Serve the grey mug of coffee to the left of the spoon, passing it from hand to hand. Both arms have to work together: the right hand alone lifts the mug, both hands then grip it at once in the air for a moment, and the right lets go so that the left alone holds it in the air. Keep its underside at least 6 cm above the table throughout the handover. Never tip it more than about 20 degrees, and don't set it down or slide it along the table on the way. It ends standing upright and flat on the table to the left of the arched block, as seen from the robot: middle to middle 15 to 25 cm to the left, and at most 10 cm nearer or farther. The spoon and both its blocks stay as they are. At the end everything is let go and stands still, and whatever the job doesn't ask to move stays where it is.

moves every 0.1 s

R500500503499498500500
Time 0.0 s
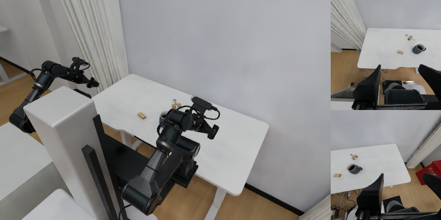C540 R544646399551565556573503431100 L404647483538568563586500448100

R499501506498497501500
R497503520495490502500
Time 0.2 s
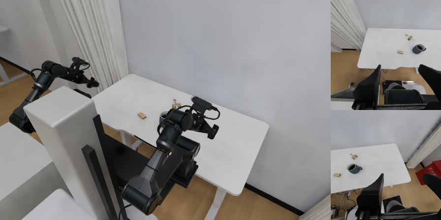C540 R544646399549566556574502433100 L404647483538568563586500448100

R495506533491483503500
R492509544490476504500
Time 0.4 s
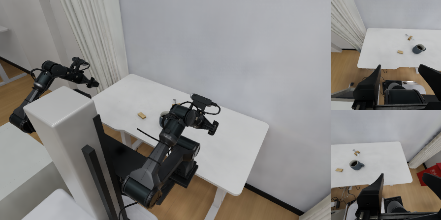C540 R543648405542571557580501440100 L404647483538568563586500448100

R490513549489472504500
R488516551489471504500
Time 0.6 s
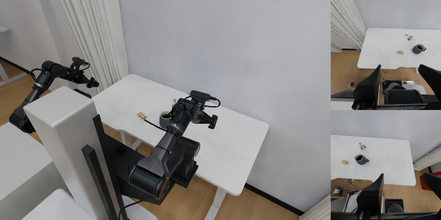C540 R541650413530576558589500454100 L404647483538568563586500448100

R488518551490472504500
R486520550491472504500
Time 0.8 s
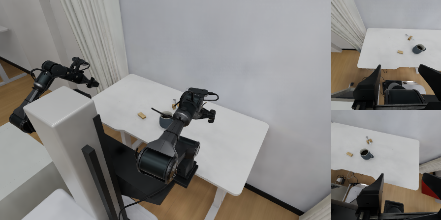C540 R539653421519581556595500469100 L404647483538568563586500448100

R486521550492472504500
R486522549493473502500
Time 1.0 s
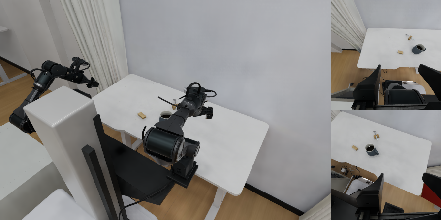C540 R536658429507584553599502484100 L404647483538568563586500448100

R485522551494473501500
R484522552495473501500
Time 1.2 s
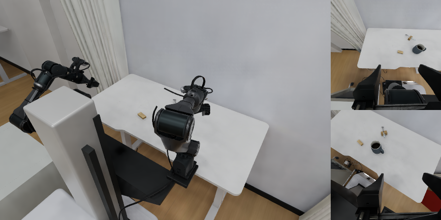C540 R534662436498587549600503499100 L404647483538568563586500448100

R484524552495473501500
R483526552496473500500
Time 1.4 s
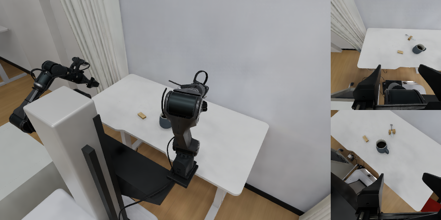C540 R531667445489589544599505515100 L404647483538568563586500448100

R482528552497474499500
R482531552498474499500
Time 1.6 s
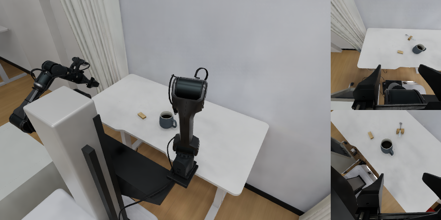C540 R528672453483590539595506529100 L404647483538568563586500448100

R481532552498474499500
R480534552500474500500
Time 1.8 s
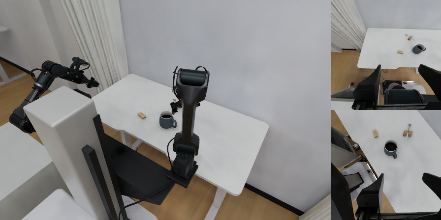C540 R525678461477591535590506543100 L404647483538568563586500448100

R479536551501474500500
R479538550502474500500
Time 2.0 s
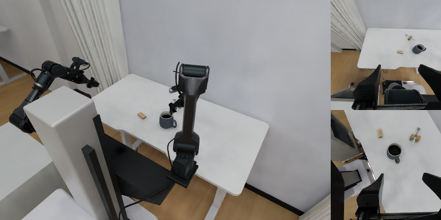C540 R521684470472591531583507556100 L404647483538568563586500448100

R479538550503474501500
R479538548504475501500
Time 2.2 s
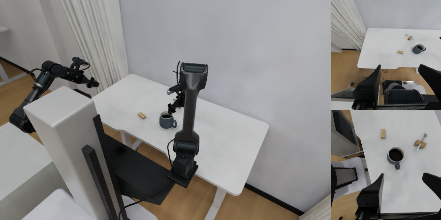C540 R519691479468590529574505567100 L404647483538568563586500448100

R478538545505476502500
R479532534504479503500
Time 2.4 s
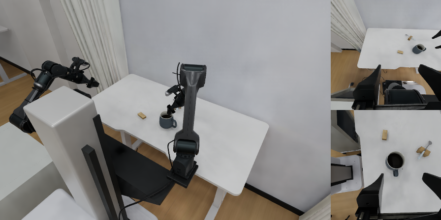C540 R516697486464589527565503576100 L404647483538568563586500448100

R482526526504483503500
R487516516503489502500
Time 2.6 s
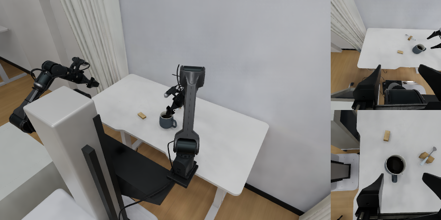C540 R514701490461588526559502581100 L404647483538568563586500448100

R490509509501493502500
R493504504500496502500
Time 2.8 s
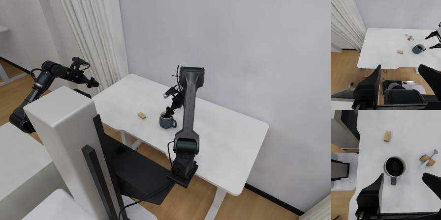C540 R513703492460588526556502583100 L404647483538568563586500448100

R495502501500497502500
R496501499
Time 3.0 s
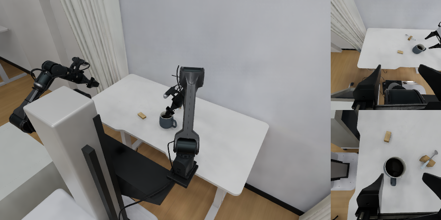C540 R513703492460588526556501583100 L404647483538568563586500448100

R496500499
R496501499
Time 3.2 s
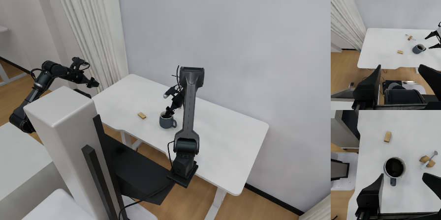C540 R513703492460588525555501583100 L404647483538568563586500448100

R496501499
R497501499
